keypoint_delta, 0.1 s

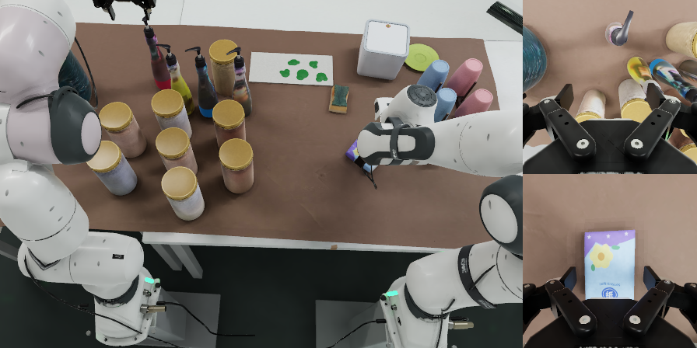R 322 1048 586, -12 99 11, 66 0 75, 88. L -340 747 827, -1 100 2, 100 1 1, 87. Camera 1077, 0 90 44, 100 0 0

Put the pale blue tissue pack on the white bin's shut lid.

R497510503501501498500501499
